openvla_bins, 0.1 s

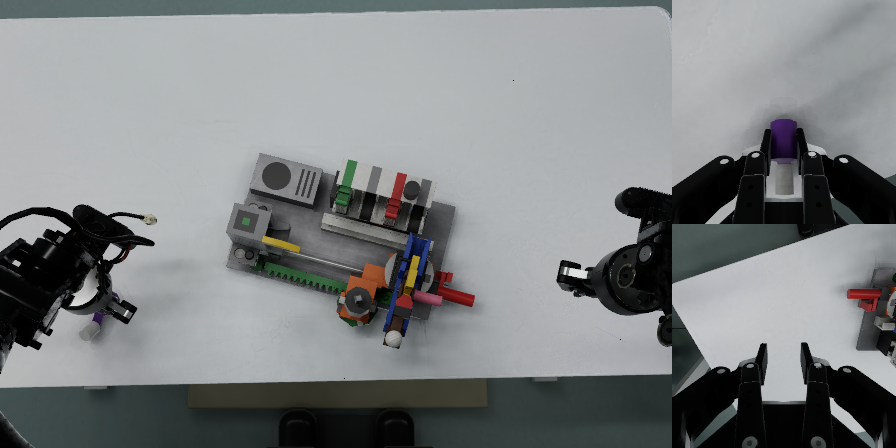R 327 85 1034, 1 17 99, -97 -25 5, 35. L -344 118 1219, -3 27 96, 87 48 -10, 24. Camera 1243, 0 -21 -98

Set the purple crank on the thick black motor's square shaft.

128 128 128 128 128 128 103 128 126 119 128 128 128 0
